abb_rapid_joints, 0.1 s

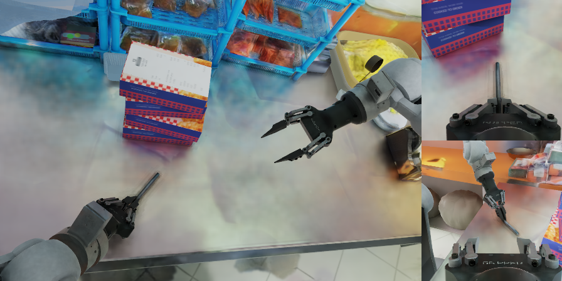R joints 5 31 -54 92 50 1 -74, 386 -98 195, -27 82 -50, 95 31 0, 58. L joints 28 -5 65 -128 -60 5 -17, 339 170 10, 56 -47 -68, -64 -76 0, 7. Camera 130 210 714, 44 -29 -85, -11 -96 27
T_ROB_R: MoveAbsJ [5.4,31.3,-53.5,91.6,50.3,1.1,-74.1], vmax, fine, tool0;
T_ROB_R: g_MoveTo 58.3;
T_ROB_L: MoveAbsJ [27.9,-4.8,64.8,-128.0,-60.5,4.6,-16.6], vmax, fine, tool0;
T_ROB_L: g_MoveTo 7.2;

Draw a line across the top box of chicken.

T_ROB_R: MoveAbsJ [5.7,31.2,-54.0,91.6,50.4,1.2,-74.0], vmax, fine, tool0;
T_ROB_R: g_MoveTo 59.5;
T_ROB_L: MoveAbsJ [28.0,-4.8,64.9,-128.1,-60.4,4.6,-16.7], vmax, fine, tool0;
T_ROB_L: g_MoveTo 0.0;
